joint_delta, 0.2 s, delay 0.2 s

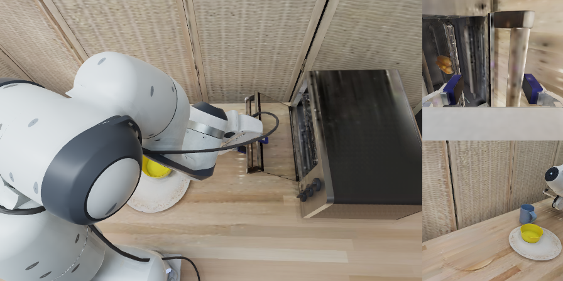R joints -7 10 -24 -145 -98 140 104, 368 -318 140, 1 -79 -62, 0 62 -79, 78. Camera -1 -250 919, 44 7 -89, 3 -100 -6

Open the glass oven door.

R490614510547484563568500
